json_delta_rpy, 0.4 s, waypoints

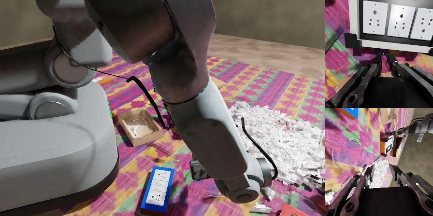R 344 -326 170, 37 77 -51, 4 54 84, 44. L 342 71 39, 17 0 -99, 4 -100 1, 15. Camera -5 -793 663, 28 81 -51, 95 -32 0

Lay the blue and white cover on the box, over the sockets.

{"left": {"position": {"x": 2.9, "y": 18.9, "z": 72.3}, "rotation": {"roll": 8.8, "pitch": -5.3, "yaw": -8.2}}}
